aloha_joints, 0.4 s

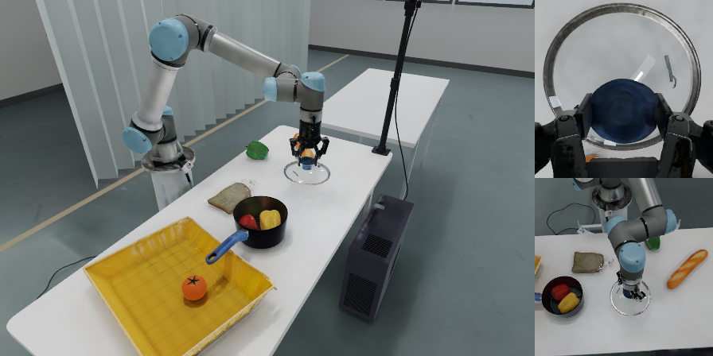R joints 138 -118 -85 -67 89 72, 546 397 131, 0 -1 -100, -39 -92 1, 57. Camera 1431 -243 763, -74 40 -54, 47 88 0
[2.403, -2.062, -1.477, -1.169, 1.562, 1.248, 0.64]

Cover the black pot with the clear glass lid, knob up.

[2.206, -2.013, -1.470, -1.220, 1.565, 1.051, 0.18]
